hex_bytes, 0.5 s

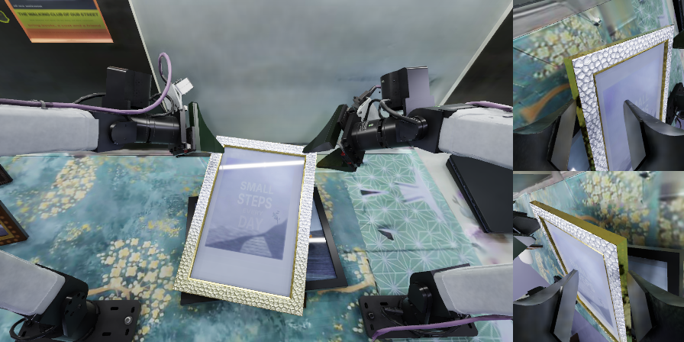R 136 405 376, -65 61 45, 65 75 -9, 51. L -95 414 399, 78 47 41, 62 -66 -42, 51. Camera 548, 1 78 63, 100 -1 0

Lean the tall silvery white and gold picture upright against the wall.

7FC51C5F693BA335DE6CE8FAA2D63A6F497AA766C3
